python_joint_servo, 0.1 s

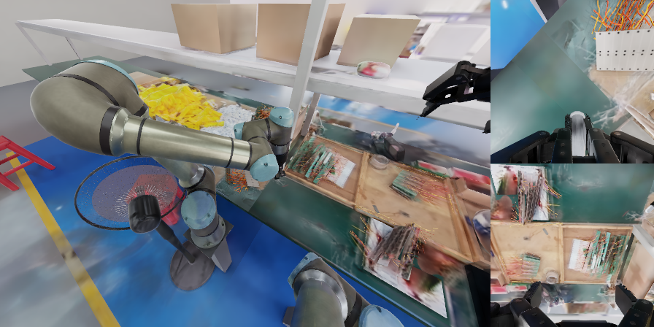R joints 77 -125 90 -85 -84 -11, 324 -189 559, 49 0 -87, 0 100 0, 87. L joints 44 -111 133 -119 -90 -1, 332 128 163, 8 -6 -99, 71 71 1, 15. Camera -121 0 716, 57 38 -73, 55 -83 0
right.servo_j([1.340, -2.186, 1.577, -1.480, -1.466, -0.190])
right.gripper.move(0.087)
left.servo_j([0.768, -1.933, 2.322, -2.075, -1.567, -0.010])
left.gripper.move(0.015)

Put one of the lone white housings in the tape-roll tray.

left.servo_j([0.669, -1.769, 2.246, -2.169, -1.562, -0.109])
